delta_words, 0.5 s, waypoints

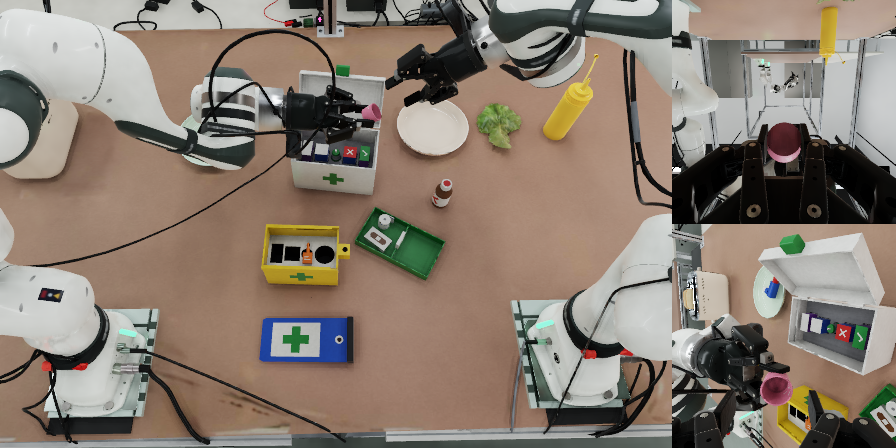R 123 722 645, -76 65 -2, 65 76 1, 66. L 66 775 630, 99 12 1, -1 0 100, 35. Camera 1070, 0 90 44, 100 0 0

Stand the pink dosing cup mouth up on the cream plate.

R right 1 down 1 near 1 tipaway 0 open 1 L right 8 up 8 away 13 ccw 1 tipright 2 close 35
